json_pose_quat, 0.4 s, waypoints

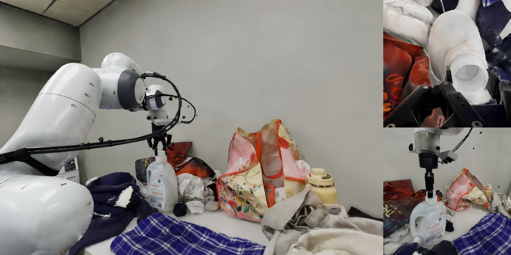R 632 327 292, 1 0 -100, -96 30 0, 46. Camera -80 -424 445, 80 60 -3, 60 -80 -6
{"arm": {"position": [0.632, 0.327, 0.292], "rotation": [0.003, -0.593, 0.805, 0.000], "gripper": 0.046}}

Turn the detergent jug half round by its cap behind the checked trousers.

{"arm": {"position": [0.631, 0.325, 0.301], "rotation": [0.001, -0.588, 0.809, 0.001], "gripper": 0.006}}
